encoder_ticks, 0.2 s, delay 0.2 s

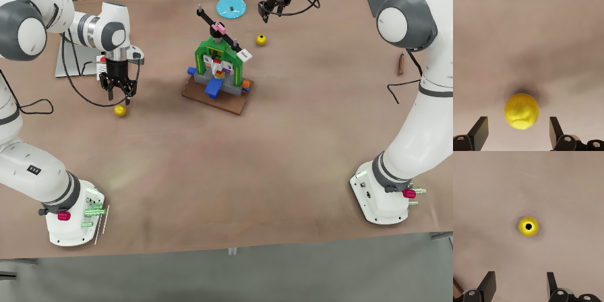R joints 30 25 -3 -98 -1 130 -1, 618 -210 200, 12 2 -99, 46 -89 4, 58. L joints -27 21 6 -128 0 118 0, 374 397 58, -47 19 -86, -36 -93 -1, 66. Camera -315 14 1057, 41 -2 -91, -6 -100 -1
2389,2332,2017,929,2041,3531,2038,58,1740,2284,2120,596,2050,3391,2051,66

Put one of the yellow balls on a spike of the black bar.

2389,2332,2017,929,2041,3531,2038,57,1741,2309,2117,557,2044,3457,2052,67
